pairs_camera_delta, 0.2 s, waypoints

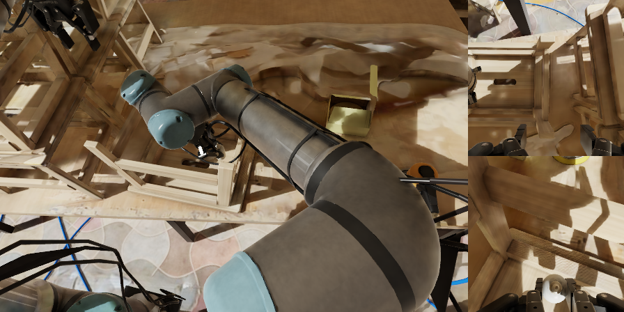R -46 -17 789, 50 42 76, 13 83 -54, 29. L -342 -250 606, 11 52 84, -97 -14 21, 65. Camera 761, -11 -53 -84

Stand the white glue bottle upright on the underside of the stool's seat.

R: position x=-3 y=+31 z=+43 rotation rx=-0.6 ry=-2.4 rz=-4.5 grip=-29 | L: position x=+0 y=+0 z=+0 grip=+1
